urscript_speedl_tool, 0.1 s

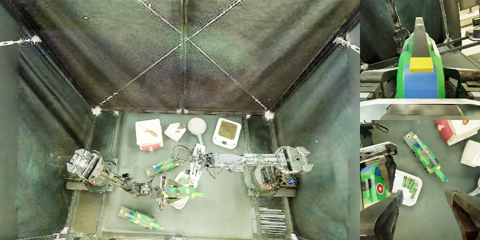R 30 924 223, -51 85 15, 22 -4 97, 61. L 6 1067 115, 100 9 -4, -6 29 -96, 52. Camera 1244, 0 90 43, 100 0 0

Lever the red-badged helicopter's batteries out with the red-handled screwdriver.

speedl(in_tool([0.063, 0.051, 0.060, -0.06, 0.15, 0.06]), a=5) # right
rq_move(1) # right
speedl(in_tool([0.003, 0.003, -0.001, -0.01, 0.02, 0.93]), a=5) # left
rq_move(211) # left
